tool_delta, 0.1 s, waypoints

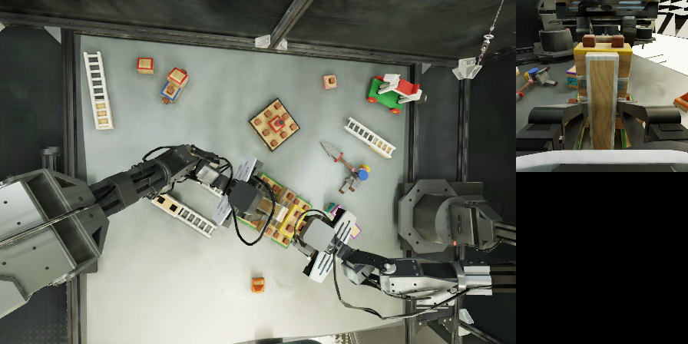R 251 623 -149, -37 90 23, -53 0 -85, 31. L 182 629 -102, 84 26 -48, -50 0 -87, 31. Camera 711, 24 97 -4, 97 -24 0

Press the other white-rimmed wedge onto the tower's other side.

R498495500505497501469 L501499500499500500469
